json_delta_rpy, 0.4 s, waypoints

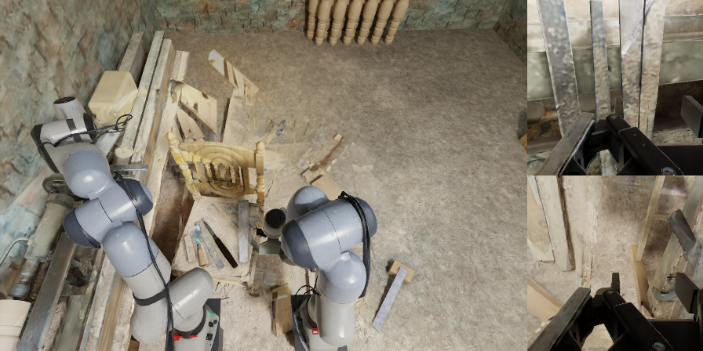R 328 -79 134, 22 0 -98, 2 100 0, 58. L 537 634 357, -21 2 -98, -98 3 21, 60. Camera -175 -18 1357, 56 -2 -83, -4 -100 0

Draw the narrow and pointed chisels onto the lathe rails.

{"right": {"position": {"x": 0.3, "y": 0.0, "z": 0.3}, "rotation": {"roll": 0.0, "pitch": 0.1, "yaw": -0.1}}, "left": {"position": {"x": 7.7, "y": -34.9, "z": 30.6}, "rotation": {"roll": -0.7, "pitch": 0.2, "yaw": 1.2}}}
